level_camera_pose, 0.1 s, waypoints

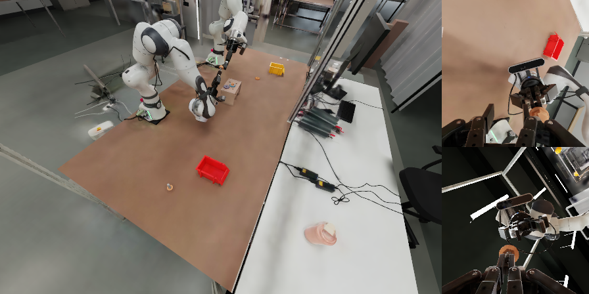R 23 541 1028, 34 -64 69, -28 63 72, 9. L 63 534 1104, -30 70 -65, 2 -67 -74, 44. Camera 882, 5 80 59, 100 -6 0
R506635507534436569472563572009 L516634526470570435502433426044

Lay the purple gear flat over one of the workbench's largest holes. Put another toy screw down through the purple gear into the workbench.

R506635507534436569472563572000 L514627523467566432504429430044
